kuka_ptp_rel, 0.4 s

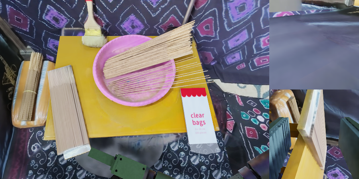R joints -32 73 -38 -113 -54 52 20, 297 -3 272, 40 89 -21, 8 19 98, 40. L joints 111 -114 -68 -136 -134 -38 34, 453 382 598, 78 4 -62, -62 -2 -78, 86. Camera 267 -98 782, 41 -3 -91, -5 -100 2

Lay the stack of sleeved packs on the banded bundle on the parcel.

R: PTP_REL {A1 -1.14, A2 -0.42, A3 -0.24, A4 1.69, A5 -4.20, A6 -0.87, A7 2.30}
R: GRIP(40.2)
